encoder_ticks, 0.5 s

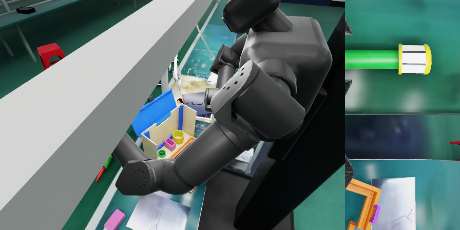R joints -36 -40 101 -129 -28 29 -7, 97 135 82, -3 81 -58, 100 4 0, 0. L joints -38 23 -40 -74 -37 33 -74, 537 178 43, 13 -22 -97, -98 -15 -10, 57. Camera 47 545 788, 29 -67 -69, -92 -40 0
1634,1588,3203,578,1727,2382,1969,0,1616,2309,1589,1204,1625,2424,1202,57

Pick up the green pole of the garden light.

1634,1588,3203,578,1727,2382,1970,0,1614,2284,1586,1265,1630,2395,1239,58
